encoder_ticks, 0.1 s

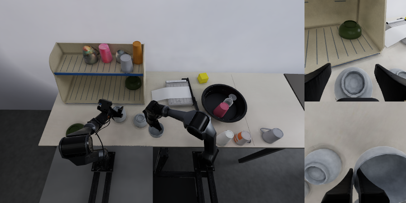R joints 58 112 -79 0 59 106, 209 15 87, 4 3 -100, -78 -63 -5, 6. L joints 9 77 -15 49 -33 -28, 310 246 145, 80 -31 -51, -36 -93 0, 82. Camera -181 33 1017, 52 -2 -86, -1 -100 2
2705,3322,1152,2047,2725,3256,6,2156,2919,1875,2607,1668,1724,82

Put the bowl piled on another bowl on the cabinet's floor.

2702,3320,1147,2051,2732,3253,0,2166,2871,1892,2629,1668,1708,81
